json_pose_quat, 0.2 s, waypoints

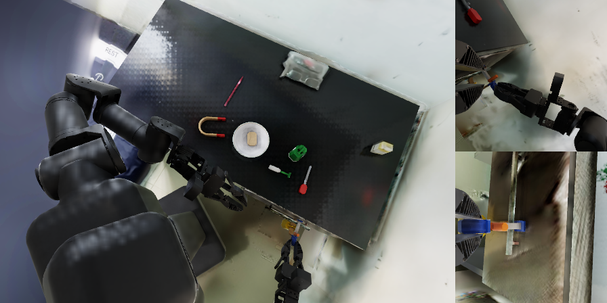R 364 -231 -110, 62 48 -62, 61 -79 0, 18. L 264 -7 56, 38 -87 -32, -86 -21 -46, 16. Camera 228 19 808, 11 19 -98, 87 -49 0
{"right": {"position": [0.364, -0.231, -0.110], "rotation": [0.141, -0.852, -0.293, -0.411], "gripper": 0.018}, "left": {"position": [0.264, -0.007, 0.056], "rotation": [0.185, 0.547, -0.601, 0.552], "gripper": 0.016}}

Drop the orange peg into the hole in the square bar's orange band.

{"right": {"position": [0.369, -0.238, -0.110], "rotation": [0.139, -0.851, -0.292, -0.413], "gripper": 0.000}, "left": {"position": [0.277, 0.020, 0.071], "rotation": [0.137, 0.470, -0.703, 0.516], "gripper": 0.022}}
